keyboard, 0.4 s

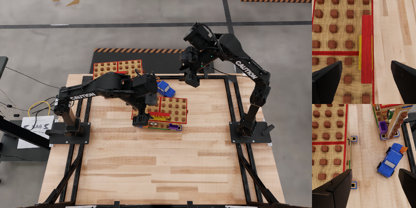R 105 699 466, -55 84 3, 9 2 100, 53. L -28 732 305, 50 86 -4, -9 1 -100, 56. Camera 1050, -1 91 42, 100 1 0

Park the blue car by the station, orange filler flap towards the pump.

R> a33 f67 w35 k1 e9 l2 x1
